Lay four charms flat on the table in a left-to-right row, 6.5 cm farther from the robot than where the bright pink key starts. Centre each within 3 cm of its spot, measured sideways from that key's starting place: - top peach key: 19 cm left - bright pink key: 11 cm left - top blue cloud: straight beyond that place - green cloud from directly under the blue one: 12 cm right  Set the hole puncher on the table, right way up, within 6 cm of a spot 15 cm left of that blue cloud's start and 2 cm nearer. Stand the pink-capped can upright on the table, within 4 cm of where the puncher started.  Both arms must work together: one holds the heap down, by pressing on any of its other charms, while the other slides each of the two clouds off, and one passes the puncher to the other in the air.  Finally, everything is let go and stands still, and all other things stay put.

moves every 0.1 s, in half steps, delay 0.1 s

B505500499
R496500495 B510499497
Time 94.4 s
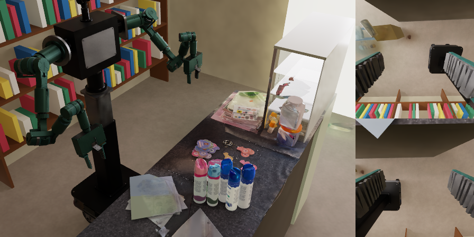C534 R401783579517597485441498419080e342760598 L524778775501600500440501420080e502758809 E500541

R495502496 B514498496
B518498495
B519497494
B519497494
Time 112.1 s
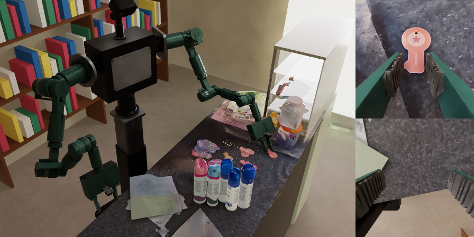C534 R424783513514597482427498432080e369760543 L624813636533581451417500444030e551768722 E500541

L500502500500500500515
L500500500500500500508
hold
hold
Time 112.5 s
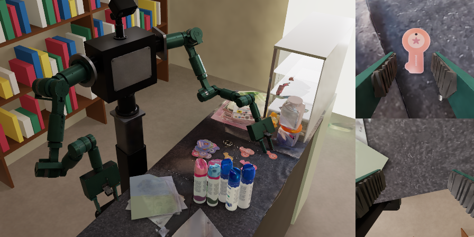C534 R424783513514597482427498432080e369760543 L624814636533581451417500444045e551768722 E500541

hold
L497488503500500500535
L496478507500500500535
L496474507500500500526
L493474507500500500515
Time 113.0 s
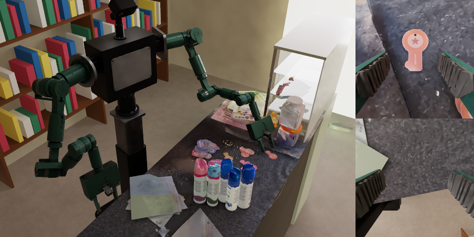C534 R424783513514597482427498432080e369760543 L623811637533581451417500444070e551768723 E500541

L493474507
L495474509
L496482504
L499494501
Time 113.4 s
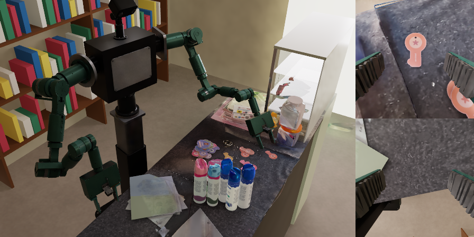C534 R424783513514597482427498432080e369760543 L622806639533581451417500444080e551768723 E500541

hold
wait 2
L497500492e501500499
L489500471e504496493
L478496444497500497500e508494485
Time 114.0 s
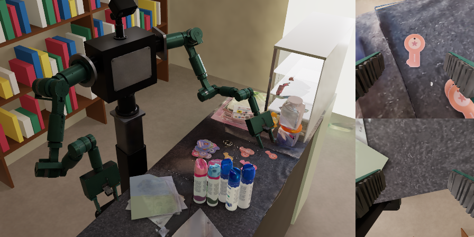C534 R424783513514597482427498432080e369760543 L621806638533581451417500444080e551768723 E500541

L465496422497498494500e509492481
L453498409495498493500e510488474
L445498401493500493500e511486470
L436500401493502493500e511484467
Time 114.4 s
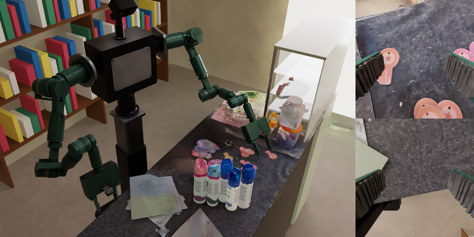C534 R424783513514597482427498432080e369760543 L613805621536578449418500442080e554765719 E500541

L432504405493502493500e511484467
L432506414493502493500e510484468
L437510429493504493500e507486471
L446510443494504495500e505488477
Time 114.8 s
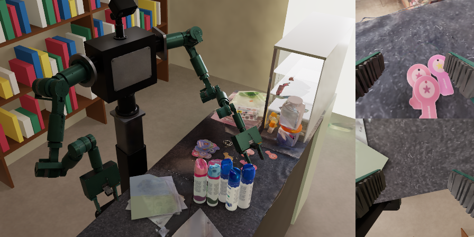C534 R424783513514597482427498432080e369760543 L598806602539573444418500443080e556762712 E500541

L459510459496504496500e503490481
L476504476e504494490
L491502492e501498496
hold
